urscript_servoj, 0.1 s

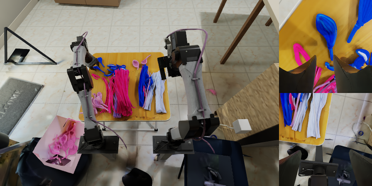R joints 8 79 99 -82 2 -5, 263 -185 296, 46 3 -89, 18 -98 6, 87. L joints 13 151 143 -69 6 -34, 524 297 43, 25 -4 -97, 70 -68 21, 30. Camera -187 -39 914, 50 2 -87, 0 -100 -2
servoj([0.1309, 1.3865, 1.7313, -1.4332, 0.0308, -0.0796]) # right
rq_move(0) # right
servoj([0.2348, 2.6392, 2.5030, -1.1995, 0.1002, -0.5993]) # left
rq_move(168) # left

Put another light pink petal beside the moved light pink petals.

servoj([0.3109, 1.3643, 1.6320, -1.3841, 0.1394, 0.0388]) # right
servoj([0.2910, 2.4575, 2.3754, -1.1947, 0.0778, -0.5613]) # left
rq_move(167) # left
